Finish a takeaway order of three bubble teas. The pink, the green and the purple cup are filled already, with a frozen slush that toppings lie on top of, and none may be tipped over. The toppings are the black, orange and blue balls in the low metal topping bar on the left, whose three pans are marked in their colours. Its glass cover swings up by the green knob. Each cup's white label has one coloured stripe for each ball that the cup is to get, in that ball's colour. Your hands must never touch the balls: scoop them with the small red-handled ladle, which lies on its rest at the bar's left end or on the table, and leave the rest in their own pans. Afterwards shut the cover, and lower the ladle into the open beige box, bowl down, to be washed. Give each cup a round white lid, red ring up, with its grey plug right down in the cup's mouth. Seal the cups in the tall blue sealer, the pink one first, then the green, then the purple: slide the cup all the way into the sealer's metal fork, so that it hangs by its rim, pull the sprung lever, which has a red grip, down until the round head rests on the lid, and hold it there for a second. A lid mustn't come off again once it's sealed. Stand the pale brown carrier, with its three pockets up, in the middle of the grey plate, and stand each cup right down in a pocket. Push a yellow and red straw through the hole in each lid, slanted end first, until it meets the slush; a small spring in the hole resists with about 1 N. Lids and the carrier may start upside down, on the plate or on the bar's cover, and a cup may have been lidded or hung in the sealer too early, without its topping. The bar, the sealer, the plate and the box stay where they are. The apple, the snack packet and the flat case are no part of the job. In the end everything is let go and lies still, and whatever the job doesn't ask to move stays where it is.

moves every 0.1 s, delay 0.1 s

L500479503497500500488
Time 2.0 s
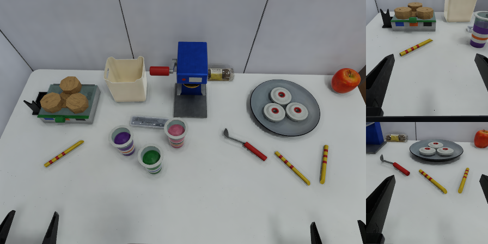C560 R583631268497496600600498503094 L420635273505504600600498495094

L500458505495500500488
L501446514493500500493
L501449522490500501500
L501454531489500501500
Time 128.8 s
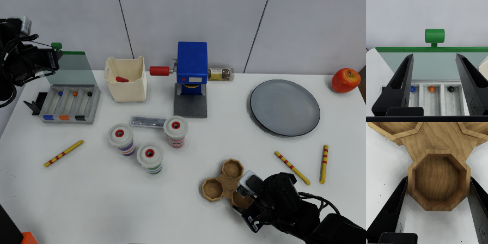C560 R541661286461582541572500569059 L409617377502551586600500498049

R500485500 L499498500
R500483500 L499498500
R497483503
R497484504
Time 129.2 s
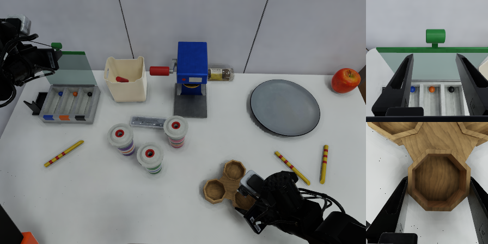C560 R542658285463584539572500569059 L409616377502551586600500498049

R498486503
R498486503
R497487503
R497486503
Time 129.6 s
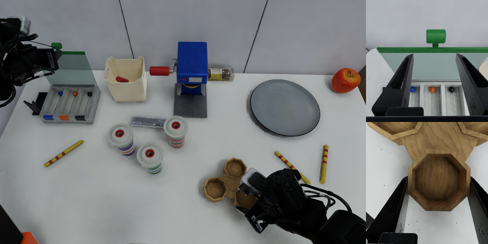C560 R542655285463584539572500569059 L409616377502551586600500498049

R498486503
R498489503
R498492503
R498494502
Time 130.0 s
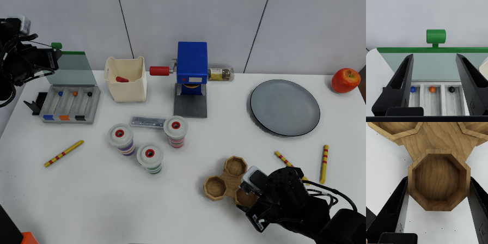C560 R542653285463584539572500569059 L409616377502551586600500498049

R498494502
R498494502
R498495502
R498496502
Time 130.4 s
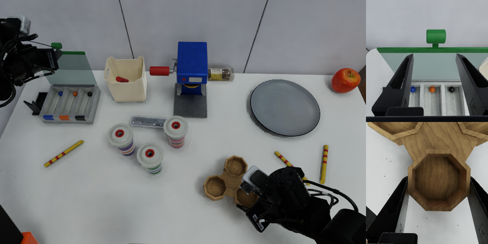C560 R542652285462584540572500569059 L409616377502551586600500498049

R499498502
hold
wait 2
R508499510 L501502509
R516499520500501500490 L503504518
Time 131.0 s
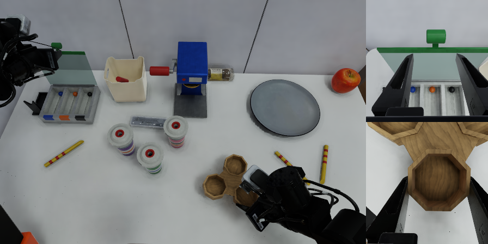C560 R542651286461583540571500570059 L409615378502550587600500498049

R522500528499504500490 L503508521
R523502529499504499490 L502514519
R524502529499504499490 L501514515
R523501529499503500490 L501512512
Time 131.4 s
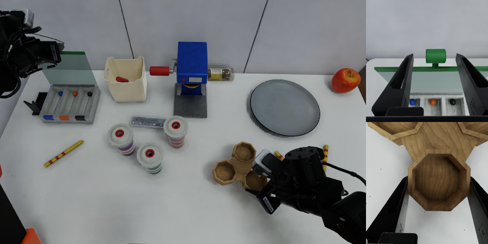C560 R550650297462582542573499568059 L409616385502549587600500498049

R524501529499503500490 L502509507
R524502529498503500490 L502506503
R523502529498503500490 L501504501499500500460
R523502529 L501502500500500500460
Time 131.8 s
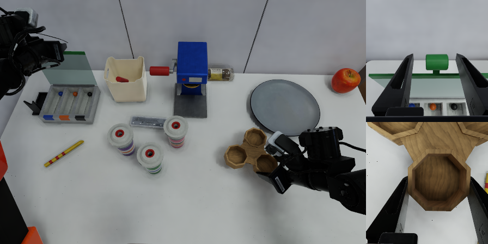C560 R559650308463583542575500567059 L409618387502549587600500498036

R523502529 L501501500500500500465
R523502529 L500502499500500500477
R523503528499502500490 L500501500500500500477
R523502528 L500501500499500500477
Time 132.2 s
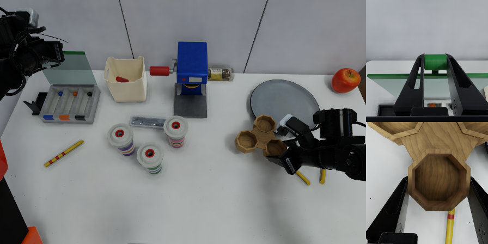C560 R568650319463583543575499566059 L410618387502549587600500498024

R522502528
R522502529499502500490
R523503529
R523502529
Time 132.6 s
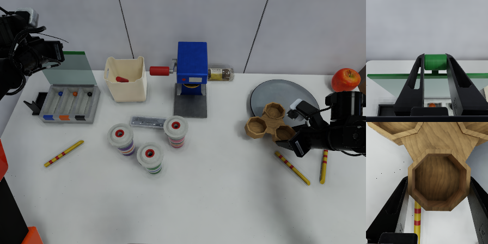C560 R576650330464583543576499565059 L410618387502550587600500498024

R523502529499502501490
R522502529
R522502528
R522503528
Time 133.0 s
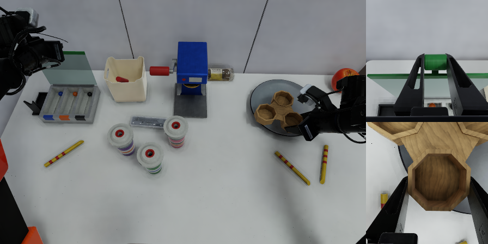C560 R585650341464583543577499564059 L410618387502550587600500498024

R522507528
R521511527500501500490
R513519516
R505524506
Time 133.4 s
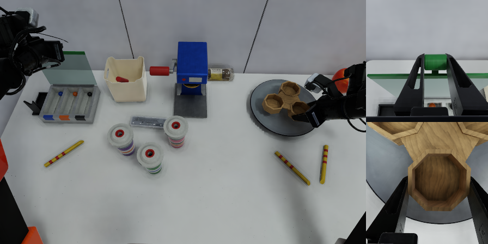C560 R592653351465583544577499563059 L410618387502550587600500498024

R501522499
R500516497
R500509498
R500505498
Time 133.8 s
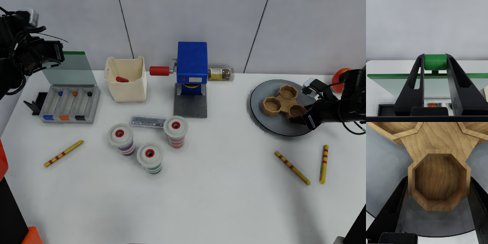C560 R593659351465583544577499563059 L410618387502550587600500498024

R500504498499500501519
R500504498499500501519
R501504498498501500515
R501504498
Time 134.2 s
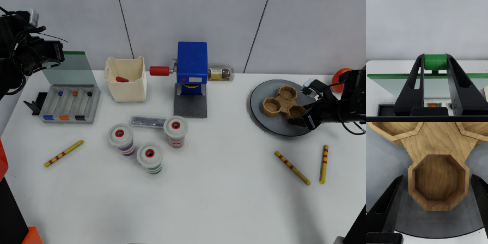C560 R592659351465582544577499563076 L410618387502550587600500498024

R500502499
hold
hold
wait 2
R501494498
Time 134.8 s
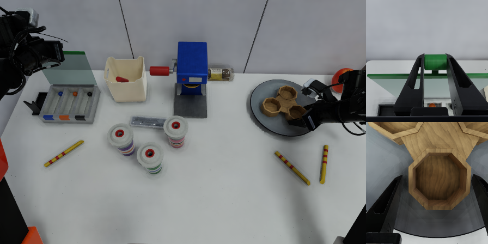C560 R592659351465583543577500563076 L410618387502550587600500498024

R502488498
R503485498
R503485499
R503487499
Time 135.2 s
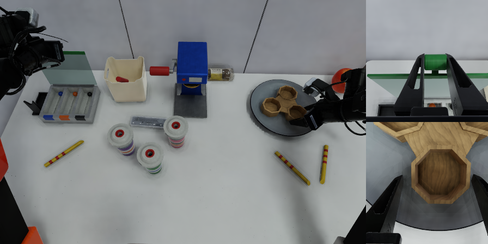C560 R593656350465584542578501563076 L410618387502550587600500498024

R502489500
R502490500
R502489499
R502489499
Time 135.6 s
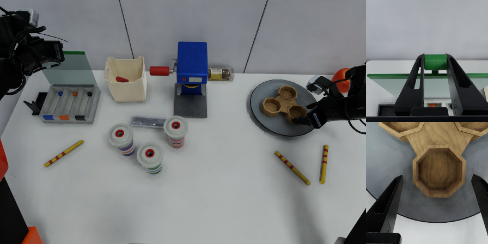C560 R594653349465584542578501563076 L410618387502550587600500498024

R502492500
R501495501
R501497500
R500497500
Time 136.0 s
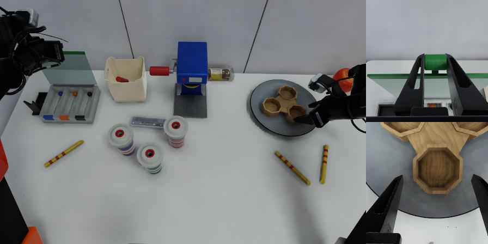C560 R594652349465584543578501563076 L410618387502550587600500498024

R500497500
R500497500
R500498500
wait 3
R488496496503500502500 L499498487
R476492491505500504500 L497497475
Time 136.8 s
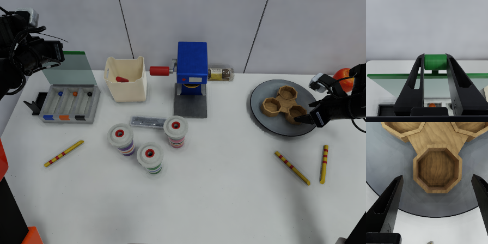C560 R593651349465582545578500562076 L410618387502549587600500498024

R468489486505499504500 L498499464
R465489485505499504500 L498499460
R466491484505499505500 L498502459
R466492484505499505500 L498505460
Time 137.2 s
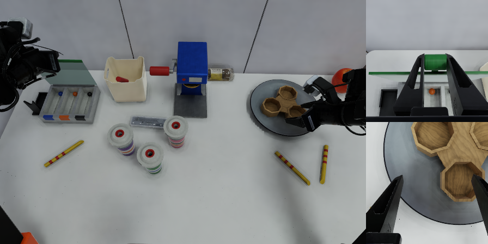C560 R582646344460576551579500562076 L409618374502549587600500498024

R466494484505499505500 L498509461
R465495484506498505500 L498512462
R464497483506499505500 L498516464
R464499483506499505500 L498518465
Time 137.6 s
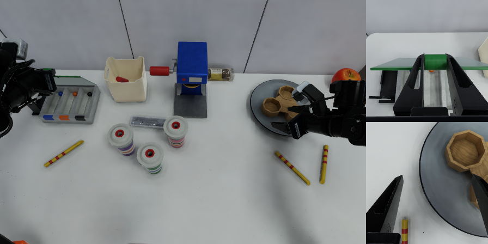C560 R569643340454568558579500562076 L409622361502549587600500497024

R465501483506498504500 L498522468
R466502483505499504500 L498525470
R465502483505499505500 L498527474
R465502483506499505500 L498530476
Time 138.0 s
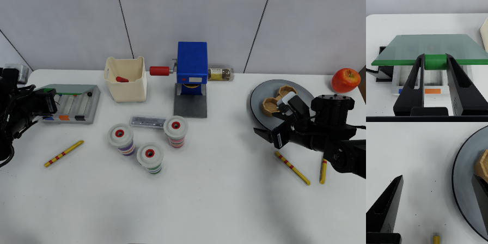C560 R556642334450559564579500562076 L409631351502549587600500497024

R465503483506499504500 L498532480
R465503482505498504500 L498534482
R465502482505498505500 L498528488
R465502483506499505500 L498522492
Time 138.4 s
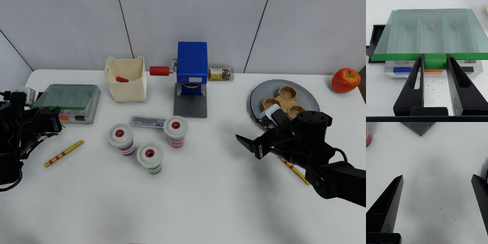C560 R543642329446549568579500562076 L409643345502549587600500497024

R465502482506499505500 L498516495
R465503482505498505500 L498513496
R465505482505498504500 L498513497
R465505483505499504500 L498512498
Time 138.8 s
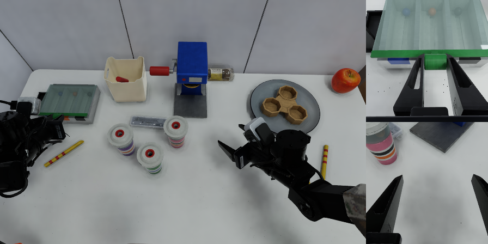C560 R532640325444539573579500561076 L409648344502550587600500497024

R464505482505498504500 L498513498
R465505482505498504500 L498513498
R465506482505498504500 L498508499
R465505483505498504500 L499505499
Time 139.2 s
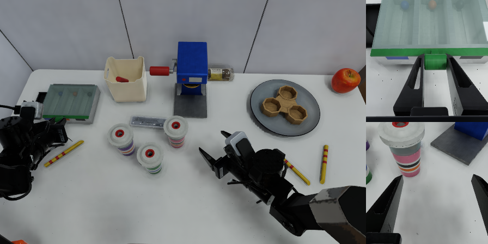C560 R517640319441527576579499561076 L409651343502548587600500497024

R468509491503499503500 L499505499499500500522
R472511499502499502500 L499505499499500500522
R483509501 L499504499499499500518
R492503500
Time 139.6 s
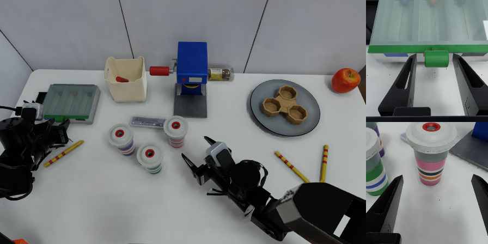C560 R508643317440523577578499562076 L408653343502550587600500497043

R497500499 L500490495
R498499499 L500484491
R498500499 L500479491
L499481495
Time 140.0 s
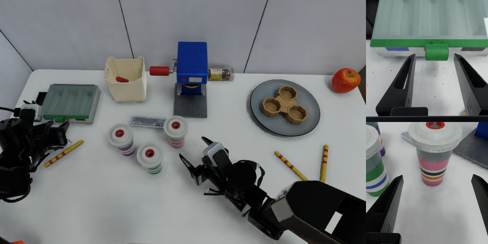C560 R507644317440523576578499562076 L408651340502552586600500498045

L499483497
L500486497
L500487497
L500487497
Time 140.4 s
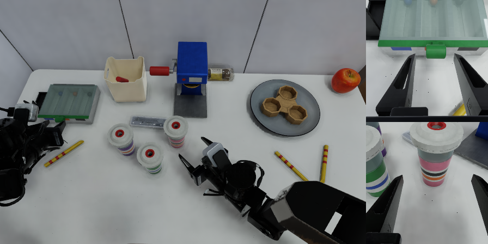C560 R507644317439522576578499562076 L408648339502551586600500498045

L500488497
L500488497
L499489497
L499491499
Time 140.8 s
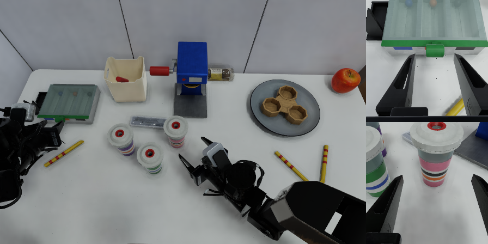C560 R507644317439522576578499562076 L408645337502551586600500498045

L500494500
L500496501
L500496501
L500496501
L500497501
L500498500
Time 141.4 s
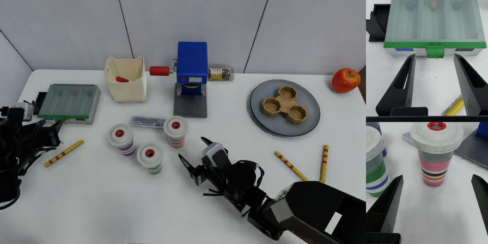C560 R507644317439522576578499562076 L408644337501550586600500498045

hold
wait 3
R495506508 L511491502501502499462
R490513517 L522482505501503499462
R486519523 L529473507502505500476
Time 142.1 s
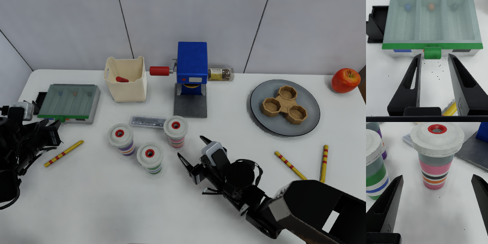C560 R504644320439521576578500563076 L411642338503550586600499497012

R485520524 L530470507503505500495
R484513524 L529470507504505499500
R484510523 L530471507504505499500
R489506518 L529472506503504499500
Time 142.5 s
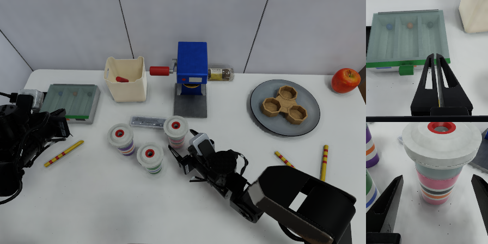C560 R498650328439521576578500562076 L422631340509547588600499491003

R493506512 L530472506502505499500
R498505507 L530472507502505499500
R501503503 L530472507503504499500
R502502502499500500460 L530473506503505499500
